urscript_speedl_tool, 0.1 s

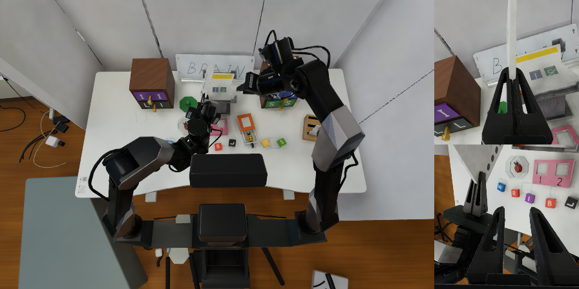R 79 651 395, -60 75 27, 79 61 4, 28. L -43 712 405, 7 10 99, 95 31 -10, 6. Camera 983, 0 95 32, 100 0 0

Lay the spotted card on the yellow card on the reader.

speedl(in_tool([0.000, 0.000, 0.000, 0.00, 0.00, 0.00]), a=5) # right
rq_move(181) # right
speedl(in_tool([0.037, 0.100, -0.049, 0.26, -0.01, 0.65]), a=5) # left
rq_move(255) # left
